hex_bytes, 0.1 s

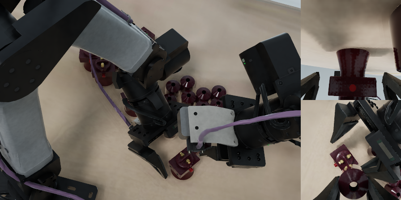R 91 592 232, -53 84 11, -5 -16 99, 28. L 53 673 234, 45 70 -56, 77 3 64, 73. Camera 711, 0 89 46, 100 0 0

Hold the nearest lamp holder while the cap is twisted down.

800800800800800800FFF8008008008008008002D9
